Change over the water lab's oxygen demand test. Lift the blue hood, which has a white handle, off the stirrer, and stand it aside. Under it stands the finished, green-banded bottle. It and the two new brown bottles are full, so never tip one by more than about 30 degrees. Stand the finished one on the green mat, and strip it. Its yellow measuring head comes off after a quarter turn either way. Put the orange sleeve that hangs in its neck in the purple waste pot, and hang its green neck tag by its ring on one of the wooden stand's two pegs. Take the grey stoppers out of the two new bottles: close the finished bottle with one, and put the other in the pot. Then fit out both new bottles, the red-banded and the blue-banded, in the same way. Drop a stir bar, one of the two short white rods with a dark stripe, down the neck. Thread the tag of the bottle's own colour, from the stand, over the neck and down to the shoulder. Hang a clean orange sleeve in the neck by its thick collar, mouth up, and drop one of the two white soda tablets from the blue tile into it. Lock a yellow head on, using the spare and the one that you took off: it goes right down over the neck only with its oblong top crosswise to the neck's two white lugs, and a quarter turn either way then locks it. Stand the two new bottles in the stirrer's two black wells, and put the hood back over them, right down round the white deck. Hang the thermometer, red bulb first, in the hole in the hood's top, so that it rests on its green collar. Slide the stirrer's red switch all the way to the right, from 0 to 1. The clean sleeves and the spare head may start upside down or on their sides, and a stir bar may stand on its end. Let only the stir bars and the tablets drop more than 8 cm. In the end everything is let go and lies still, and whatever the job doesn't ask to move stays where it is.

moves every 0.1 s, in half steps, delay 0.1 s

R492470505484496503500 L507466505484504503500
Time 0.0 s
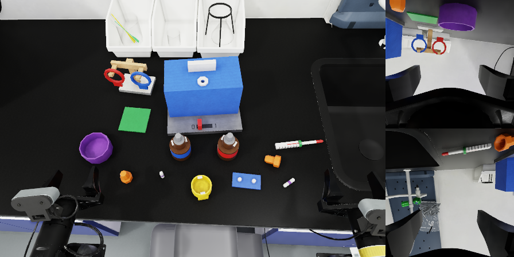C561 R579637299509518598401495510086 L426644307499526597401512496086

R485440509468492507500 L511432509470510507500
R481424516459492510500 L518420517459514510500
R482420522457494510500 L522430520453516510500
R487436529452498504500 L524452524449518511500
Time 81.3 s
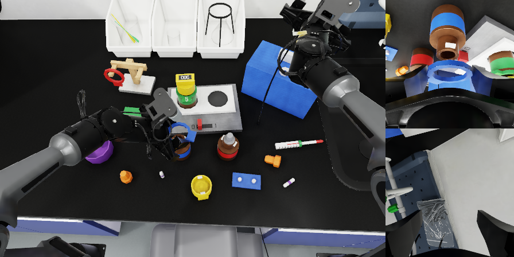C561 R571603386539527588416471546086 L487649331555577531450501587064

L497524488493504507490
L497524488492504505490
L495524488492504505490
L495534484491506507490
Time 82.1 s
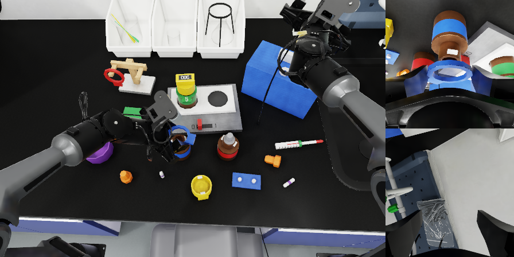C561 R571603386539527588416471546086 L486652330554579529451502587064

L494552482491508509490
L496548482491506507490
L497544484491506507490
L496542482490506505490
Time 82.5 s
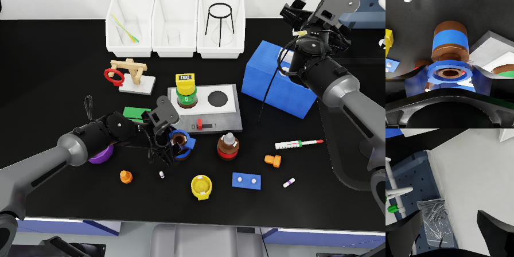C561 R571603386539527588416471546086 L486657330553580527452502587064

L496542482490508505490
L496540482490508505490
L496534482492506505490
L494528482492506505490
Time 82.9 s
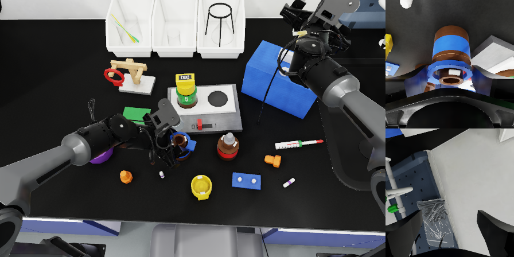C561 R571603386539527588416471546086 L486659330553581527452502588064

L494526482492506505490
L496524482490506505490
L496524482490506505490
L496524482490506505490
L496524482490506505490
L496524482492506505490
L496524482492506505490
L496524482492506505490
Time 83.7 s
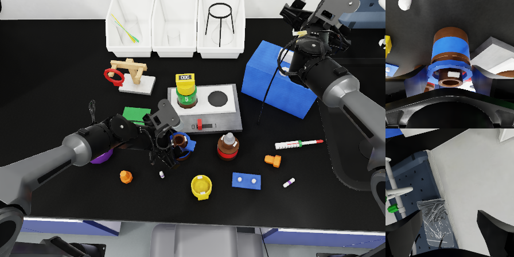C561 R571603386539527588416471546086 L486660330553581527452502588064

L496524480490506505490
L496524480490508505490
L496522480490508505490
L496524480490508505523
L496524478490508505523
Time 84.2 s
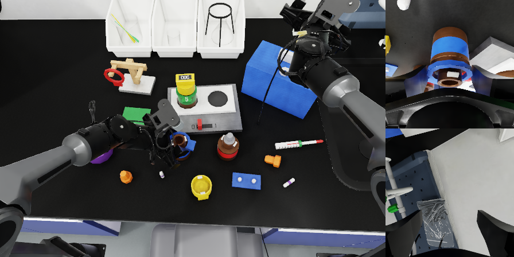C561 R571603386539527588416471546086 L486660330553580527451502587065

L496522480490508505519
L496524480490508505500
L496524478490508505500
L496524478490508505500
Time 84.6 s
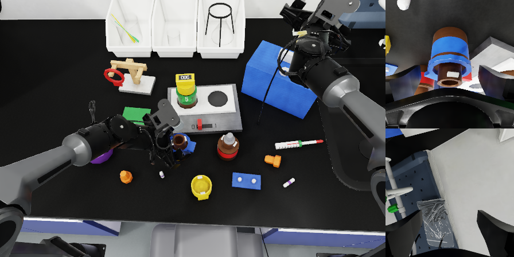C561 R571603386539527588416471546086 L486660330553580527451502587085

L496524480490508505500
L492502481492508505500
L488480481494508505500
L474464480497506506500
L462456479499506510500
L416474481515506529500
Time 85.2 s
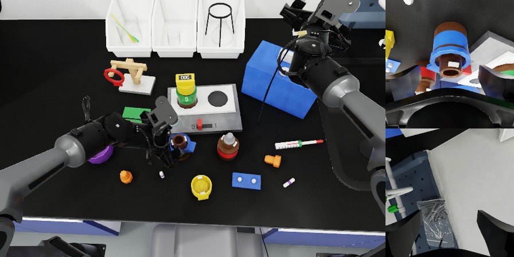C561 R571603386539527588416471546086 L484654329553580528452500588085

L374492485528508544500
L343508498542510561500
L332516511550512570500
L342508530557516575500
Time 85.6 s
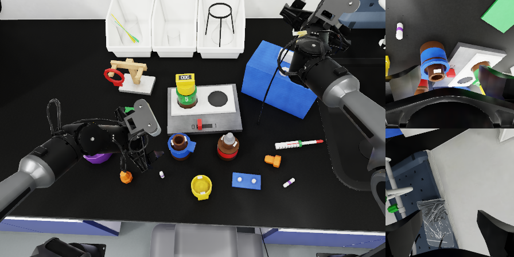C561 R571603386539527588416471546086 L466649328537583543458474587085

L355500541559522575500
L382490555559528573500
L403482561557534573500
L434480570552544570500
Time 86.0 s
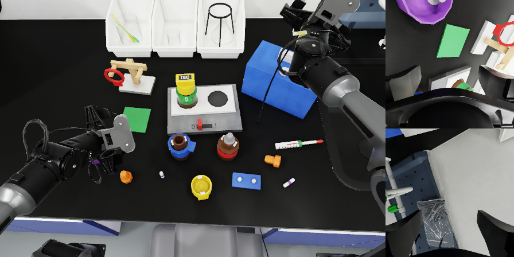C561 R571603386539527588416471546086 L444647334513574567483436575085

L457482576548550568500
L483478584546560562500
L502478590543566558500
L519482597537574551500
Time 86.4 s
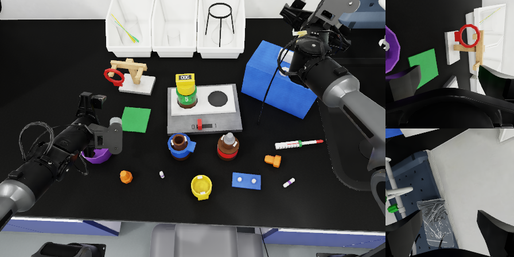C561 R571603386539527588416471546086 L435642347509555583523418552085

L525484602532578545500
L512498607527578538500
L496510609523578534500
L476526594516568527500
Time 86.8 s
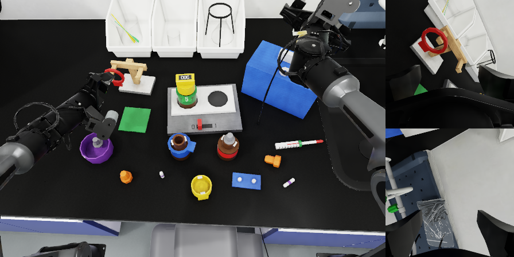C561 R571603386539527588416471546086 L436637365531542585558420518085

L465538577510556523500
L463544554503542516500
L464544541501532512500
L481540530501522508500
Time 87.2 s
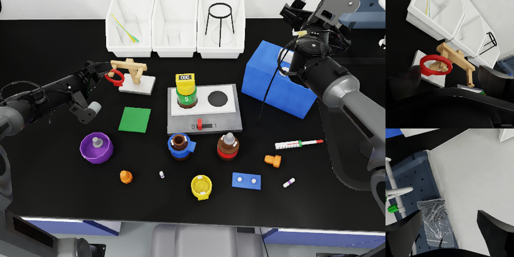C561 R571603386539527588416471546086 L430642379551542575569427494085

L496536524501516506500
L501524514500508502500
L501514506
L500506502
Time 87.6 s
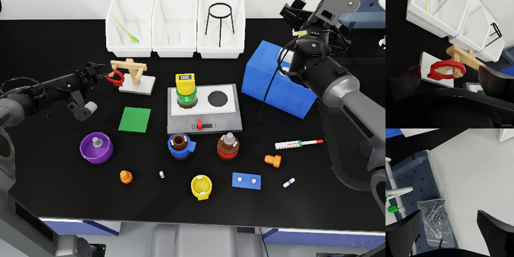C561 R571603386539527588416471546086 L429647382556543571570430488085

hold
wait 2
L505510508500498498500
L509516515498496498500
L514520519
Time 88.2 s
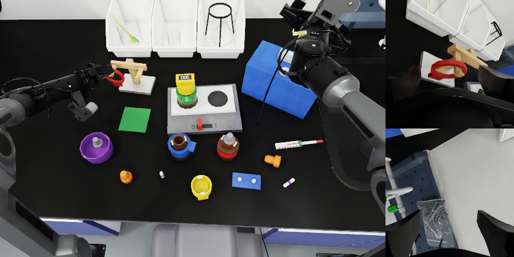C561 R571603386539527588416471546086 L430648383557543570570430487085

L514518519
L512514517
L509512513
L509510509502498502500
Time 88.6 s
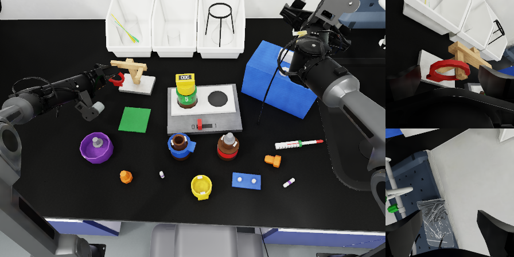C561 R571603386539527588416471546086 L433651385557544570569429488085

L509508507
L510508505
L510510505500500500500
L506508503
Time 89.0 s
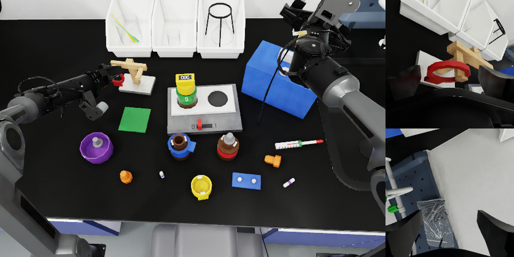C561 R571603386539527588416471546086 L435652386557543570570430486085

L500506502
hold
hold
hold
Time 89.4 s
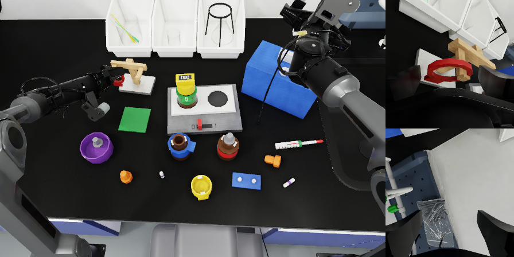C561 R571603386539527588416471546086 L435654386557543570570430487085

hold
L498498500500498500460
L498498500500498500460
L498498500500498500460
L500498500500498500460
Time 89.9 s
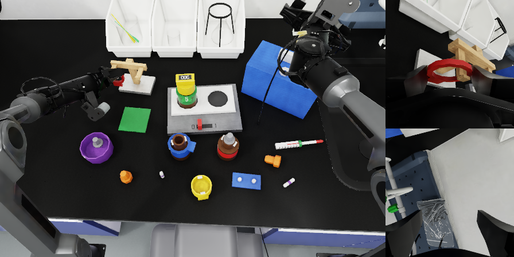C561 R571603386539527588416471546086 L435653386557543570570429487064

L500498500500498500460
L500498500500498500460
L500482498
L500466496502500502490
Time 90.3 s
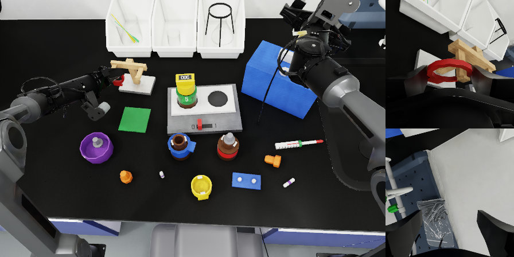C561 R571603386539527588416471546086 L435653386557543570570429487064

L499470484
L498478476500500500490
L498490472
L496502472
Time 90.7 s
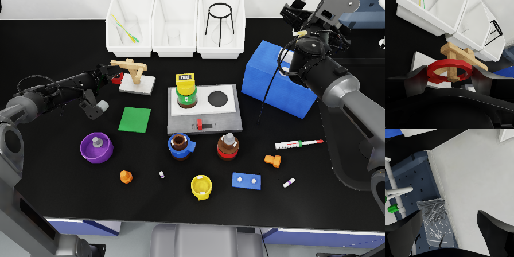C561 R571603386539527588416471546086 L435650385557543571570430487064

L496504472
L494504474
L494502476
L494500478
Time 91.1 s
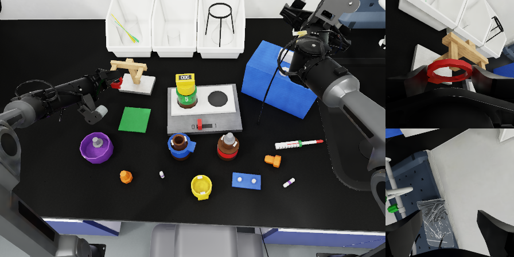C561 R571603386539527588416471546086 L435651381556544570570430487064

L494498480
L497496486
L499496490
L501496494
